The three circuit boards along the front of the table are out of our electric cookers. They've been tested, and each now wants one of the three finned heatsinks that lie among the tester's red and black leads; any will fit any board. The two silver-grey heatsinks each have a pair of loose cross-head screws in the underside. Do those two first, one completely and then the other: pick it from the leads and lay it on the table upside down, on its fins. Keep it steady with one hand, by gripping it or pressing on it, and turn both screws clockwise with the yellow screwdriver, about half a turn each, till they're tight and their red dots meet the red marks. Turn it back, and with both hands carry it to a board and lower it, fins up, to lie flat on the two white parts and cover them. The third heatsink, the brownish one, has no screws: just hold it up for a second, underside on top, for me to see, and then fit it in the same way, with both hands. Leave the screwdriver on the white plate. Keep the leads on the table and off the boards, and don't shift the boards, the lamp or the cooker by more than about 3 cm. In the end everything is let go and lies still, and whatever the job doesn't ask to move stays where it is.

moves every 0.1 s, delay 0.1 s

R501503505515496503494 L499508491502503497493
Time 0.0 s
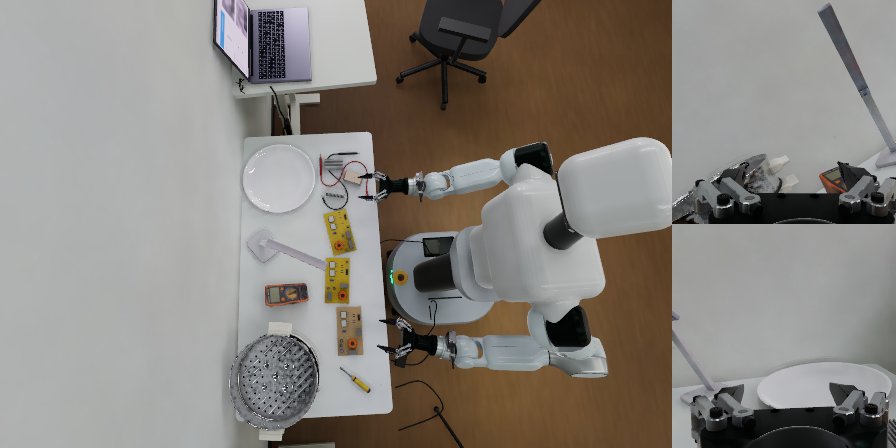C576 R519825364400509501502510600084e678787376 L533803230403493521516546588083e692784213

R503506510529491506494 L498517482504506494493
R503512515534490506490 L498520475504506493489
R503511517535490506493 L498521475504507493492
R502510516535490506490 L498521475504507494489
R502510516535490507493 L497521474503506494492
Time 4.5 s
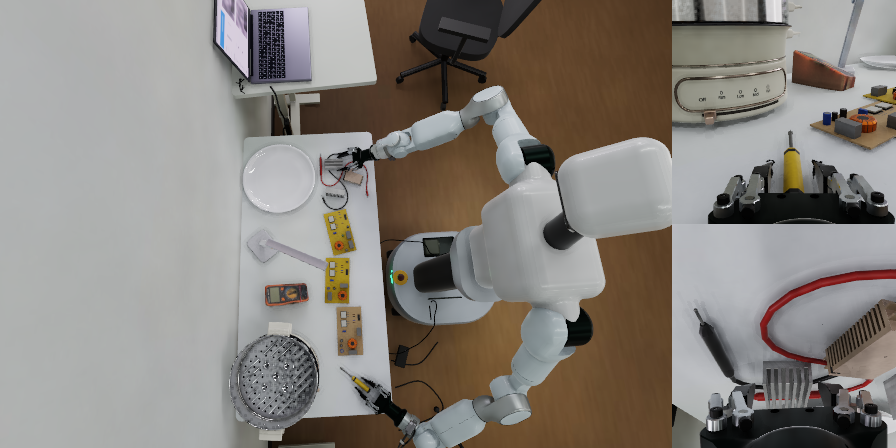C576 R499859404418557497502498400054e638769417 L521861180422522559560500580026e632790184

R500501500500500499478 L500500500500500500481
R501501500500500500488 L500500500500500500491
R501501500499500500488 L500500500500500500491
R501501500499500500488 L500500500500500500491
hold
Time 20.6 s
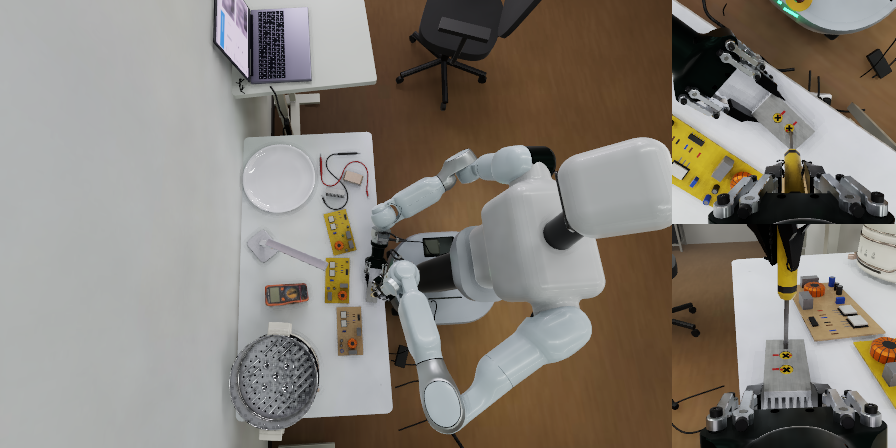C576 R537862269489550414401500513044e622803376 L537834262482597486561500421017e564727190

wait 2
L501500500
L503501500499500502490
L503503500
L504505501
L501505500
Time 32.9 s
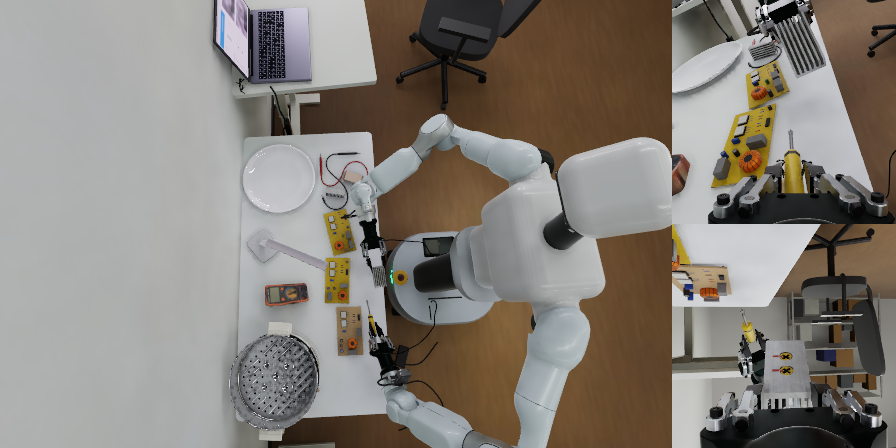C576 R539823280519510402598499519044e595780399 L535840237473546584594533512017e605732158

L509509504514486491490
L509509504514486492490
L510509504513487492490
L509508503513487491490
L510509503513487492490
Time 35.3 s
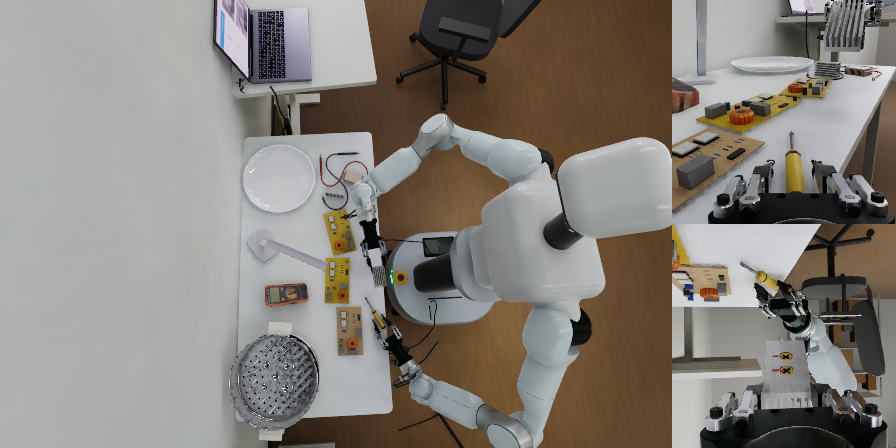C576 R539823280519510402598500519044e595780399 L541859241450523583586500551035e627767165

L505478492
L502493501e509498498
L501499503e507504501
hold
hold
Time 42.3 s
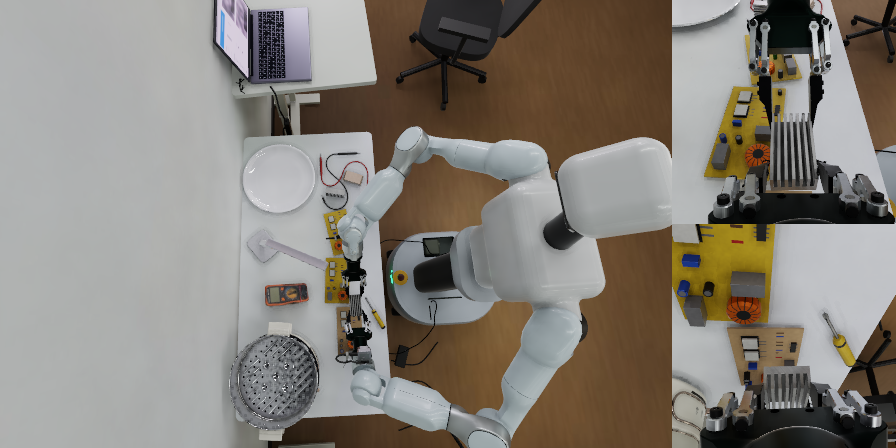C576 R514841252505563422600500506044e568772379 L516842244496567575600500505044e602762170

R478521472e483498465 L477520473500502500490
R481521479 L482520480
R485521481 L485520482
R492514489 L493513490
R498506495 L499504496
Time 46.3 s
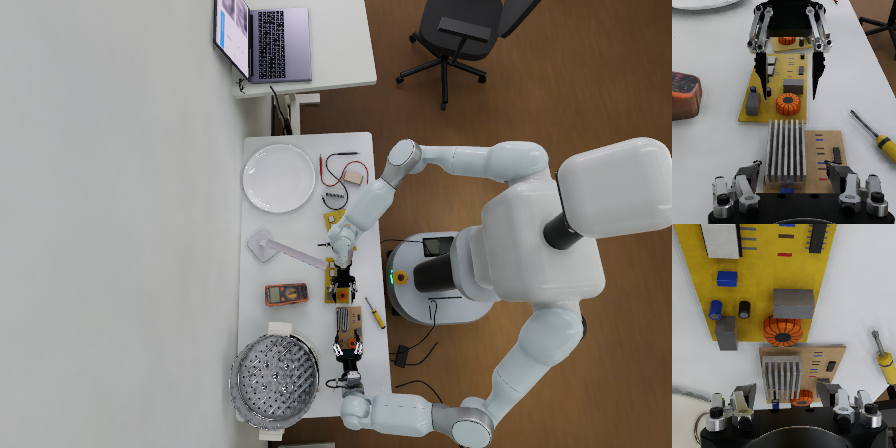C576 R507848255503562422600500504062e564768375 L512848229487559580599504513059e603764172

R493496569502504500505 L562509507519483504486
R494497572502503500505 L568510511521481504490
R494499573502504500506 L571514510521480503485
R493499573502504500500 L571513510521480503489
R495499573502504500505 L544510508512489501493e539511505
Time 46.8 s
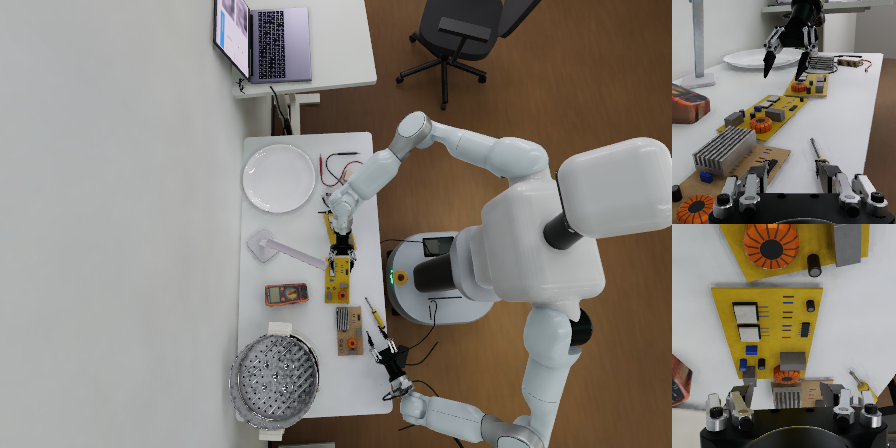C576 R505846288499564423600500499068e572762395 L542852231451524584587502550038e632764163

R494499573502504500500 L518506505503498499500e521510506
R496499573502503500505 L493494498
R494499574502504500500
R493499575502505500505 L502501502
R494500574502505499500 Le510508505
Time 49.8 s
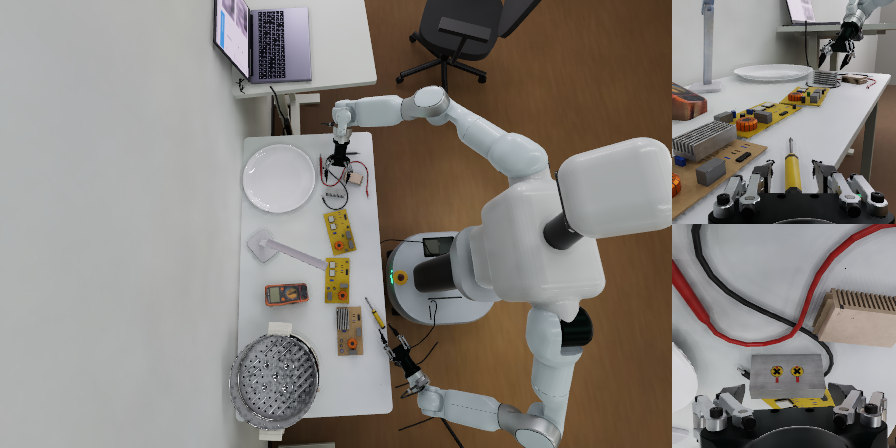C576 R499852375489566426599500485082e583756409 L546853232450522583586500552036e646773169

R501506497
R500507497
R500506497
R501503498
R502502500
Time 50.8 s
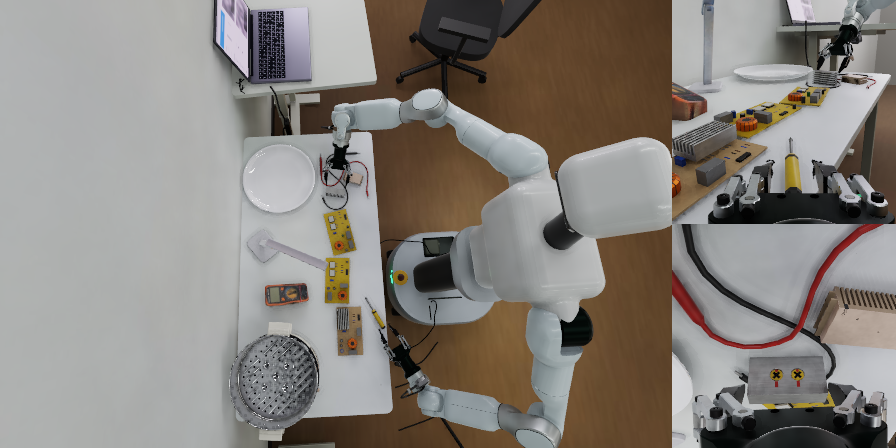C576 R499854373489567426599500485082e582757408 L546853232450522583586500552036e646773169

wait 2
R500501499 L497504506
R500502498 L493509512
R500503496 L490510515
R500504494 L490511514e499519515
R500505492 L492510512500501499500e500519516
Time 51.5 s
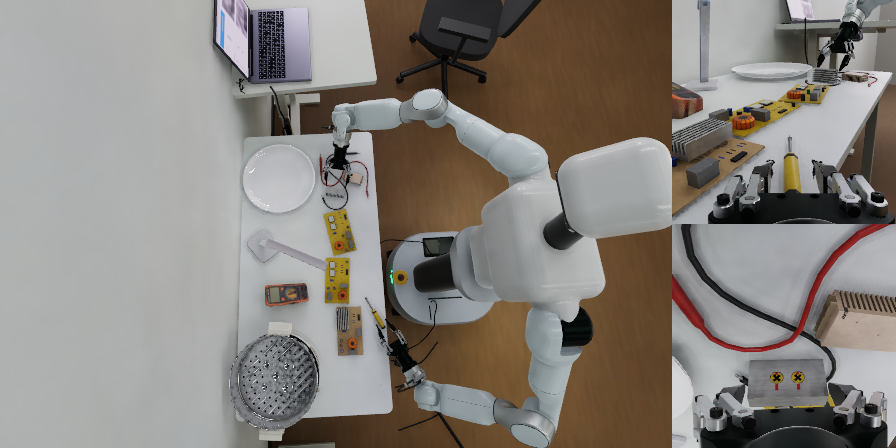C576 R499855373489567427599500485082e582758408 L544858238450523584586500551036e645777172

R500505492 L492507509
R499506491 L493505504
R499508490 L495505503
R499509489 L496506503e502510510
R499509490 L497506504e503511511
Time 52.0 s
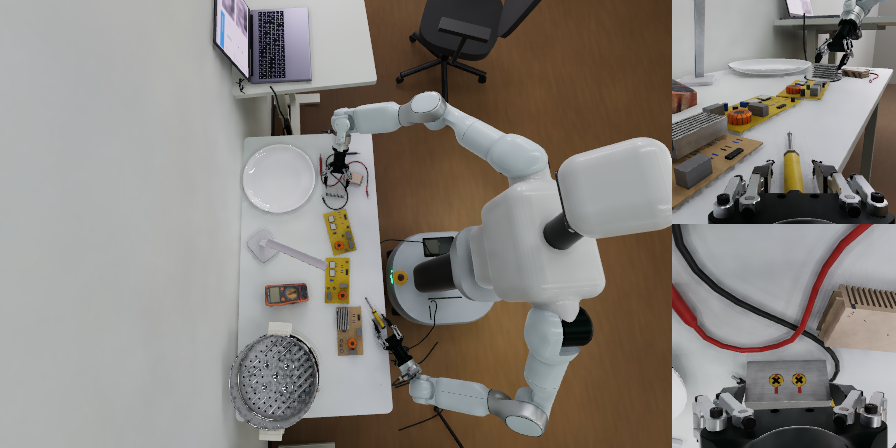C576 R498858369489567426599500485082e581759406 L542861242452523584587499550036e644783177

R499506493 L497502500
R500503497 L499501498
R500501499500500500484 L500500499500499500471
R500501500500500500484 L500500499500500500471
R500501500500500500487 L500500499500500500481
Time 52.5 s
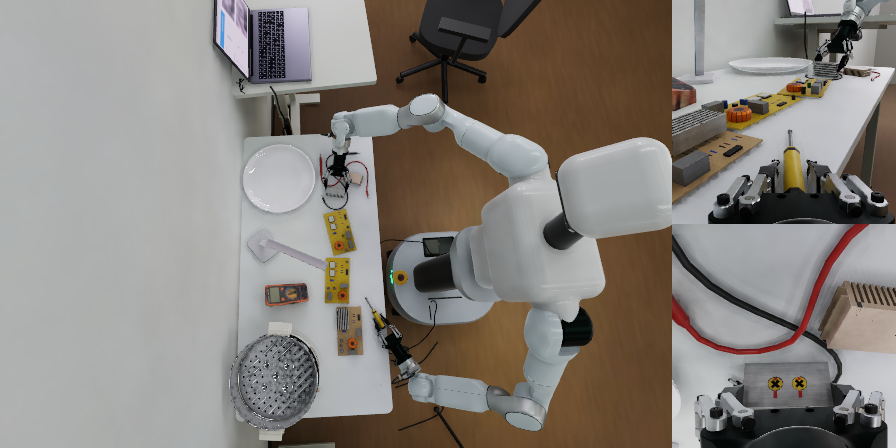C576 R498859367489567426599500485080e581760405 L541862242451522584586499551017e645785179

R500501500500500500487 L499500499500500500491
R500501500500500500487 L499500500500500500491
L500500500500500500491
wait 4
R500495500 L500494500
R500489500 L500488500
R499479500 L499479500
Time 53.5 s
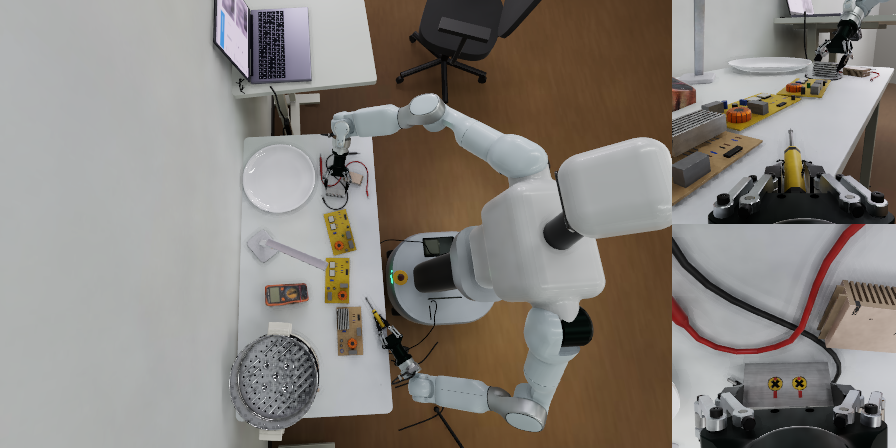C576 R499859367490567426599499485080e581759406 L541860242451523584586499551017e645784178

R497471501 L499473500
R497466502 L499468501e515489493
R497464502 L500467502e516489494
R497475502 L499478501
R497488502 L499492500
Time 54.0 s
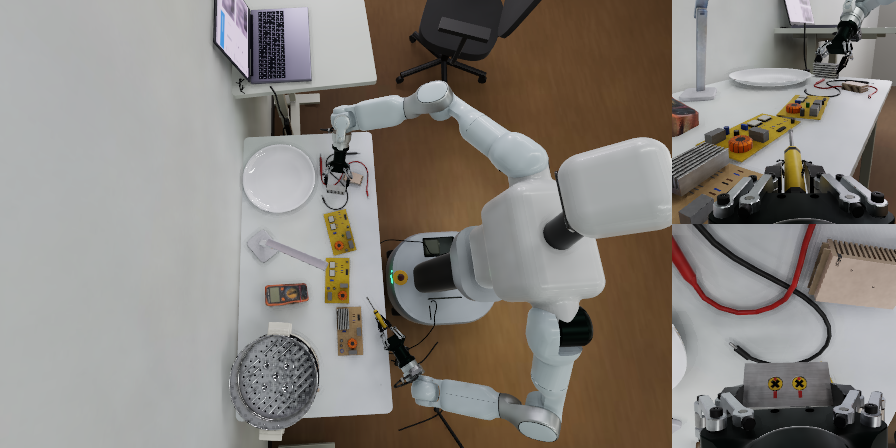C576 R498845367490567426599499485080e585753413 L541847242451523584586499551017e651779174

R499496501
R498496499
R498496499
R498497499
R499497500
R499498500
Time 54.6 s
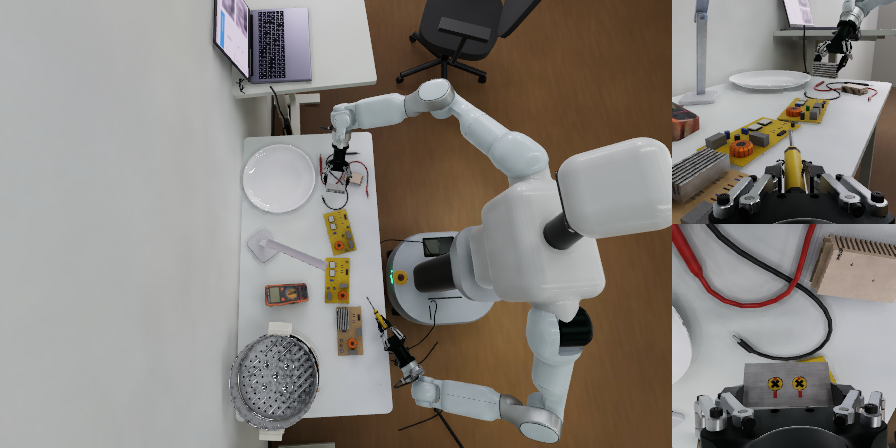C576 R498845367489567426599499485080e586752413 L541847242451523584586499551017e651778174

hold
hold
hold
R509483480491507490490 L499494501494504499490
R517466461482513479490 L498488501489508498490
R523462456478514476490 L495480500487510499490
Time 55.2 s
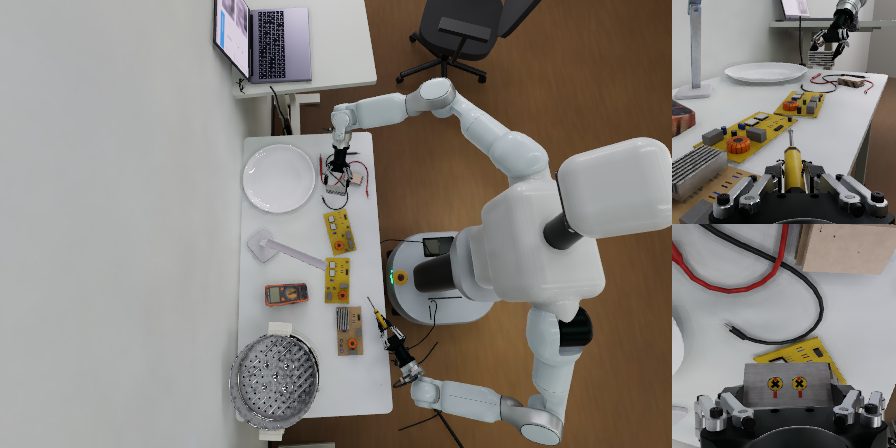C576 R501837359491558419595482476080e588752415 L541845242456531584589501546017e649775171

R523464459479514475490 L496481502487511498490
R522471464479513474490 L497482503487511497490
R519476466479512474490 L496482503487511498490
R517486471480512473490 L497482502488511498490
R514491474480511472490 L497482502488511498490
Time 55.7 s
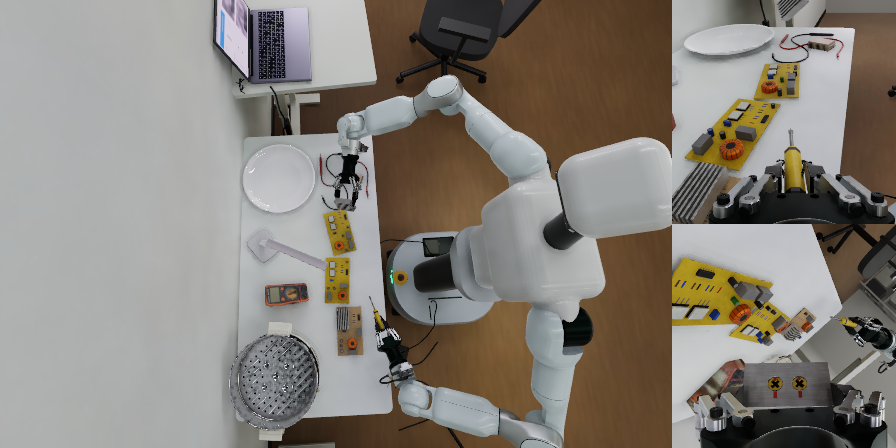C576 R508820340488526404567431473080e594754417 L539837242474553581596505528017e641767164

R512498479480510471490 L497483501487510498490
R509503479480509471490 L496483501487510498490
R508506481480509471490 L496484501487510498490
R508506481480510471490 L494484500487510499490
R508506481480510471490 L494485500486510500490
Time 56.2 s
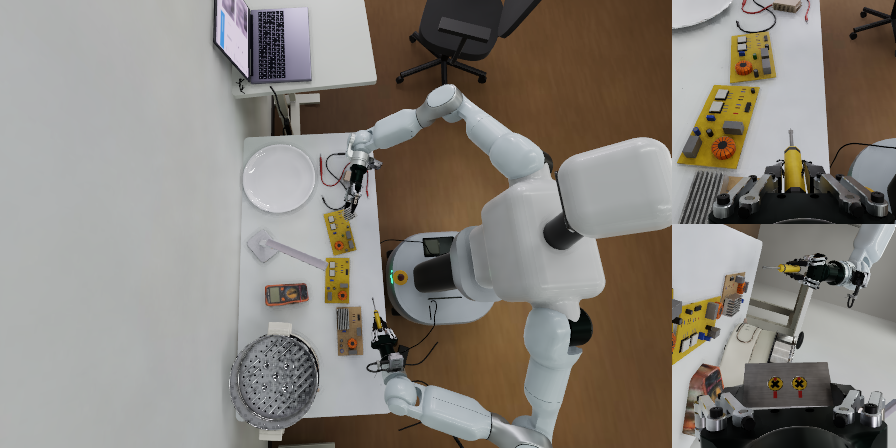C576 R510819332475498403517402497080e598762415 L538830241491572568600505508017e629763162

R510504479480508471490e508509498 L494486500486509501490
R510504479479508471490e507505499 L495487500487509501490
R511504479480508471490 L496489500487509501490
R512505479481509470490 L496491500487509502490
R513504480482509469490 L497492501487510502490e474484499
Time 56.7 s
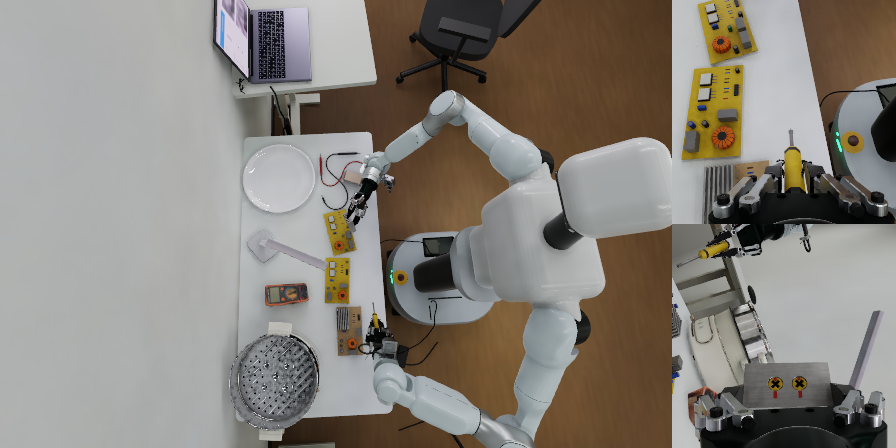C576 R511819323451483415469412536080e603765415 L535825239498588548599507491017e617761163

R512504483484509469490 L498495501487510503490e475480498
R511503484485510469490 L499497498487511504490
R510503485487510468490 L501499499487511504490
R511503484488509467490 L500499502488511504490
R510500486489510468490 L501499503489511504490e479482501
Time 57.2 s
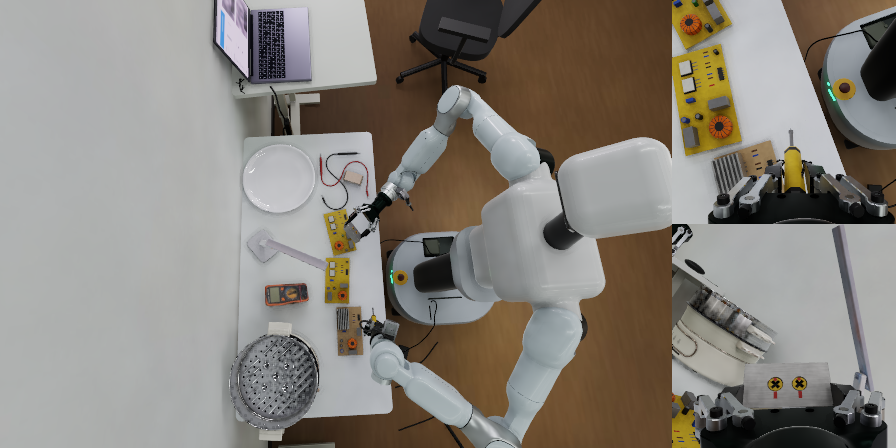C576 R514823316428499431439455565080e608761419 L534824239499596526595509471017e606755164

R509498485489510468490 L500500501488511504490e478478500
R508498484488509468490 L500500498487511504490
R507497484489509468490 L501499501488512504490
R506498482491511471490 L501500501488512504490
R505497479491512474490 L501500501488511504490e478481505
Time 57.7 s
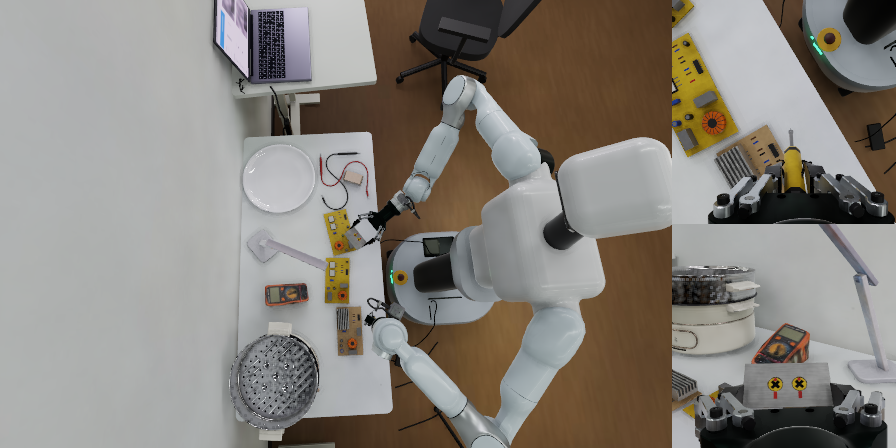C576 R517826311423531444441502581080e608757421 L534823239494600507587509452017e597750166

R508506470495512477490 L501500501488511504490e477476505
R508511463499513480490e484541473 L499499499487511504490
R512518451503514484490e478560454 L500500500487511504490
R515525444506515486490 L501500500488511504490
R519532435508514488490 L502500499493507502490
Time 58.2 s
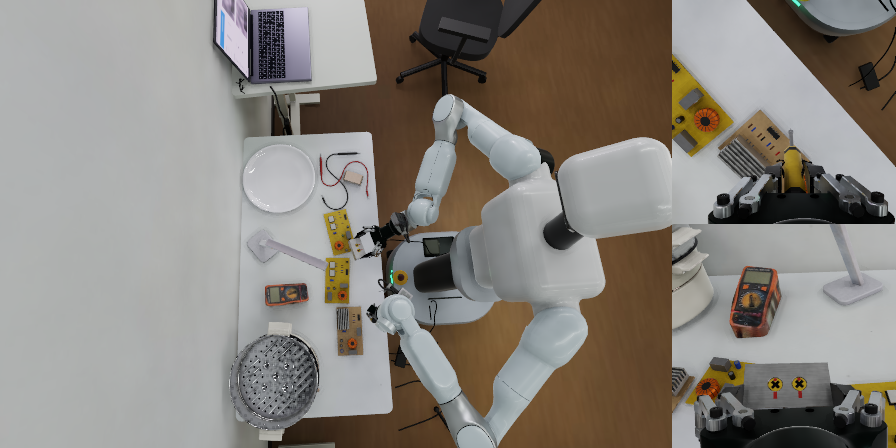C576 R521837298428564473477515596080e600774404 L533823239484598486574502433017e587742170

R517534432511514490490 L501500498498502500490e491480501
R517537439509510491490 L500500498e493479500
R515535446505507494490e507539422 L498499495
R509535471503504497490e517526455 L499500497
R509536484500501497490 L500501498e495484501
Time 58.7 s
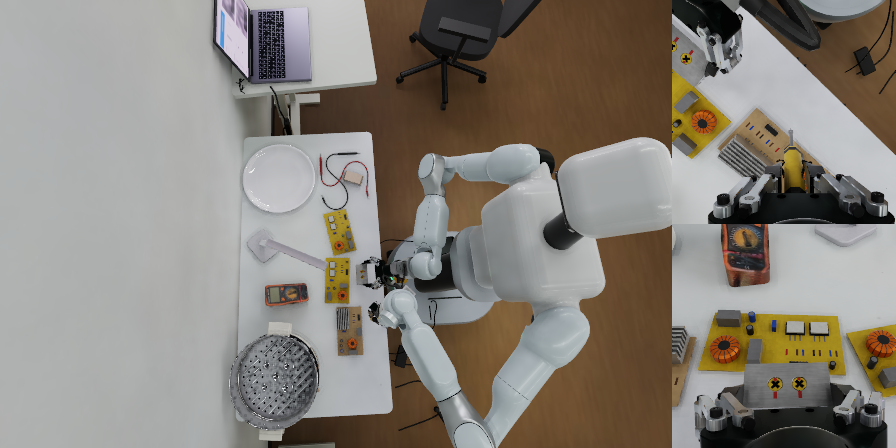C576 R525853279432574496496501600080e594797371 L533823239484597484573501431017e583735171

R504526497 Le493478502
R502517500 L498499497
R502508498e508505496
R502503498e508504496 Le497490502
R503501497500500500514 Le497490501
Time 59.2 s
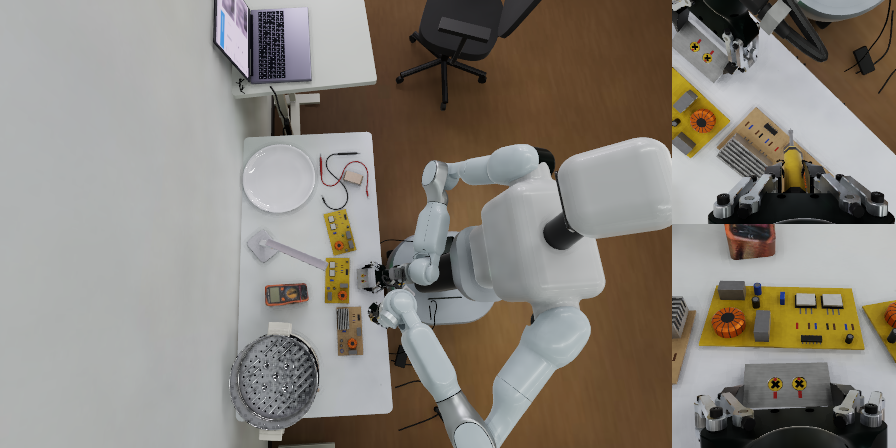C576 R526862277434575497497501600080e598800367 L533823239484598484573501432017e582731171

R502501497
R501501498
R502502499
R502501499
hold
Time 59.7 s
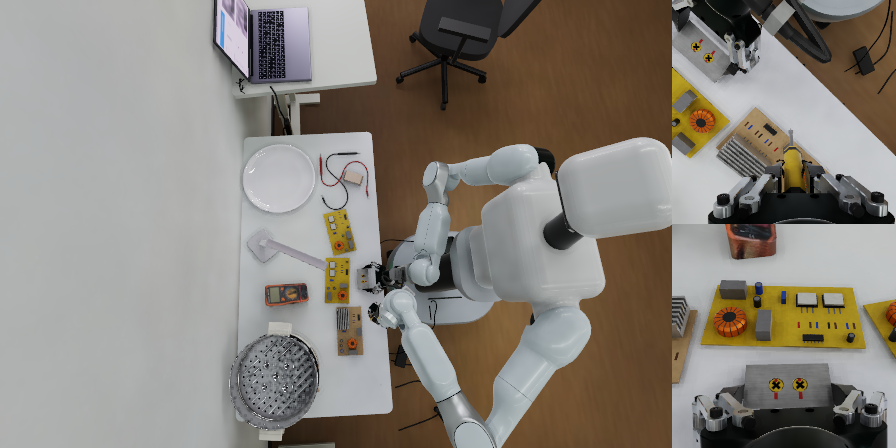C576 R526862277434575497497501600083e599800366 L533823239484597484573501432017e581729171

hold
hold
R502493500
R504485500
R504480499 Le496486502
R503480501499499500500 Le495482503
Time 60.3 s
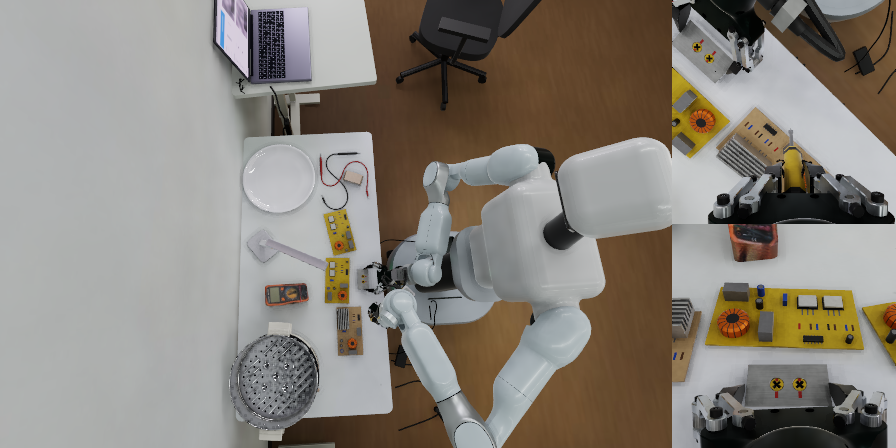C576 R528858276434575497496500600083e599799369 L534824239485598485573501432017e581728172

R500486503497488502500e507493529 L499499497
R498491505496477504500e505482553
R498500518497471505494 L500501510
R496502521497466507494 L498501519e480486517
R492503528498466508492 L497502523e476484522
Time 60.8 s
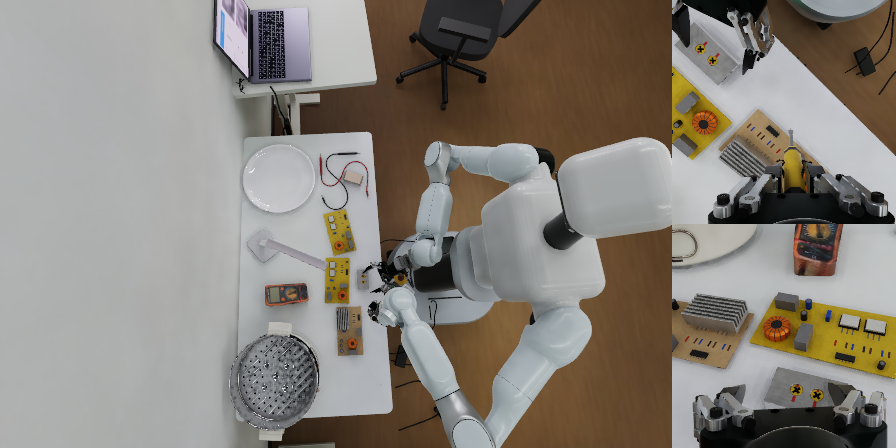C576 R530853273439568459452509587078e598790387 L533824243485598485573501432017e577725175

R490504529498466508495 L494502520
R487504528497467508493 L495502520
R486504527498467508495e490466524 L496503521
R486504524498467508493e486477509 L496502522e481490523
R486502520496467507495 L496502522e481488524
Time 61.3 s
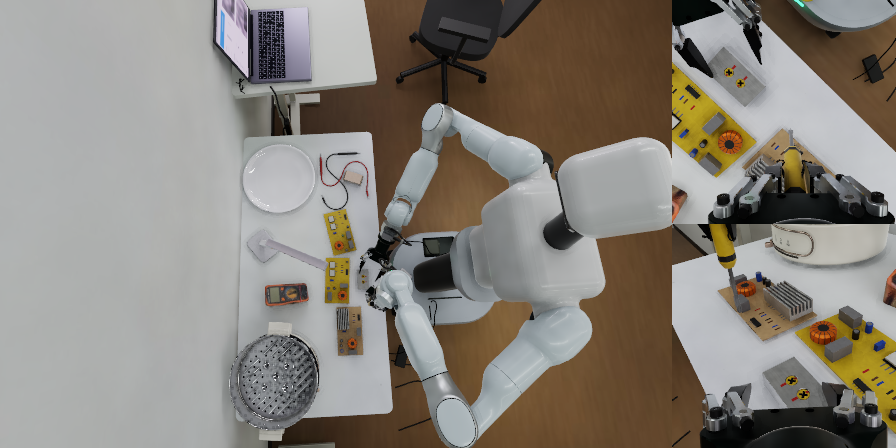C576 R531854279473556421407507537069e591771405 L532825255485598485573501432017e568723185

R486504516496469507493 L494502519
R485505511497473507495 L495503519
R489508500498484504500 L496503520
R490511494500494502500 L495502521e485490525
R499514491500497501500 L495502521e485488526
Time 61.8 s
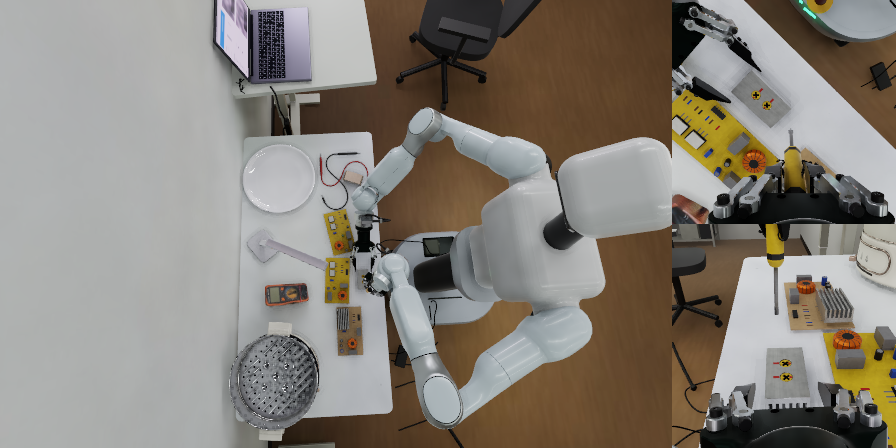C576 R528858284502551414400500498063e582770399 L530826268485598485573501432017e560722196

R499514491 L492501518
R500509494500500500460 L493502518
R501503497500500500460e503506497 L494503518
R499500499499500500460e503504499 L496506514
R499499500499500500460 L496509508e493495517
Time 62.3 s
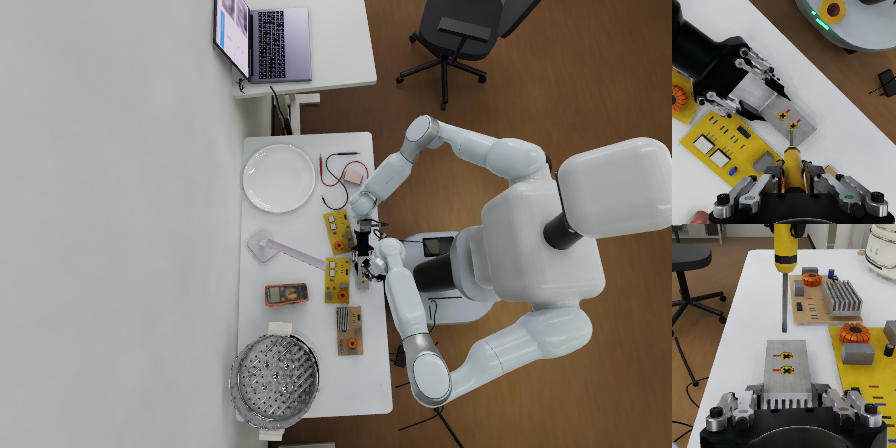C576 R528862281503550414400500496044e580772395 L528828278485598485573501431017e555722206

R499500500500500500460 L497514502e495496512
R499501500500500500460 L496516496
L498511495
L498503495
L496499496
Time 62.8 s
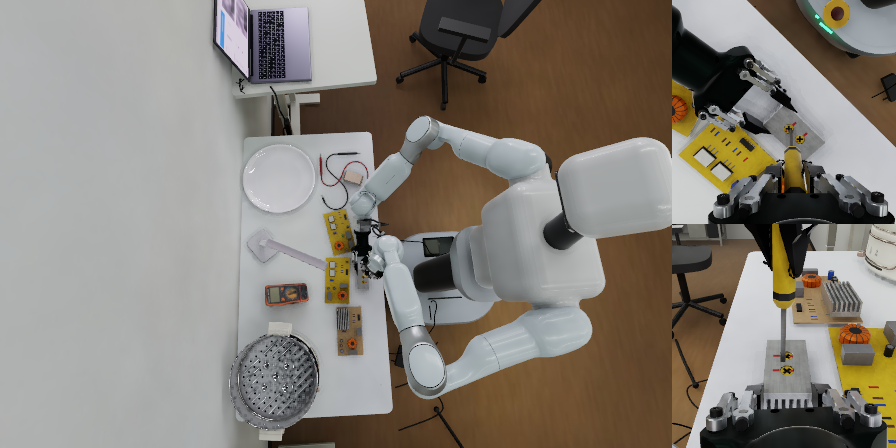C576 R528862281503550413400500496044e581773395 L528833280485598485573501431017e554723210

L496500496
L496500496
L497499496
L498499497
L499500499
hold
